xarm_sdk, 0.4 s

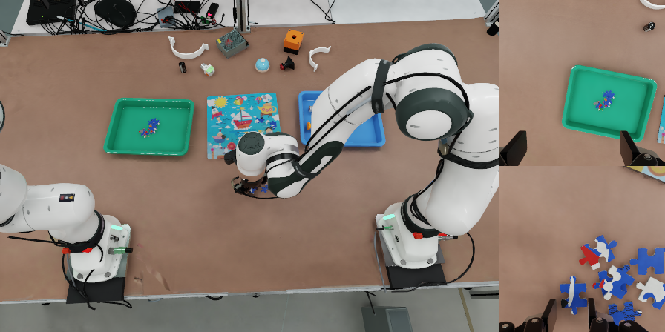R 147 -2 22, 0 0 -100, 40 -92 0, 34. L 530 491 506, 0 4 -100, 10 -99 -4, 90. Camera -233 9 1076, 41 0 -91, -4 -100 -1
right.set_servo_cartesian([146.6, -2.3, 22.3, 180.0, 0.0, 23.4])
right.set_gripper_position(323)
left.set_servo_cartesian([530.1, 491.4, 505.8, -177.8, -0.4, 5.9])
left.set_gripper_position(850)

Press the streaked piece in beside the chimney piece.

right.set_servo_cartesian([147.5, -1.7, 16.3, 180.0, 0.0, 24.7])
